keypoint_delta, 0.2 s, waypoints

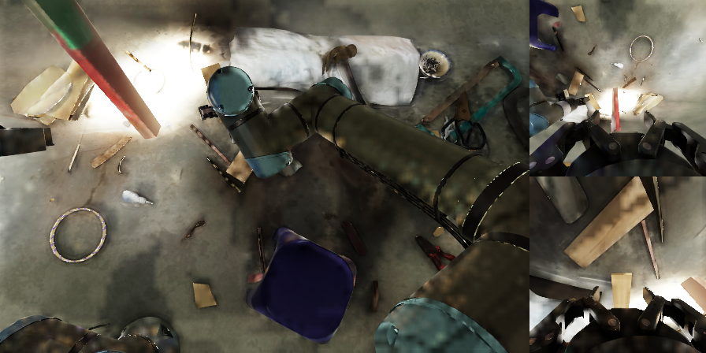R -90 694 378, -13 91 39, -95 0 -31, 87. L -334 367 157, -1 89 45, -100 -1 -1, 88. Camera 770, 0 96 27, 100 0 0

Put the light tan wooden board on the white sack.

R494502499501500500501500500
